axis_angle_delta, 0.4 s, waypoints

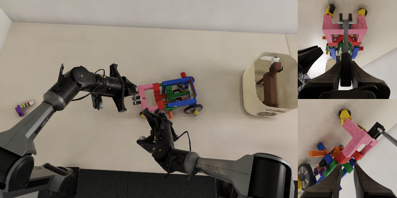R 239 -28 126, 78 9 -62, 40 70 59, 19. L 295 70 203, 22 -64 -74, 96 27 6, 15. Camera -3 0 878, 37 2 -93, 6 -100 0

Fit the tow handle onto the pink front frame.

right gripper: 1.8
left position: 0.3 0.1 -0.6; rotation: -0.25 0.97 0.01 2.6; gripper: 0.0
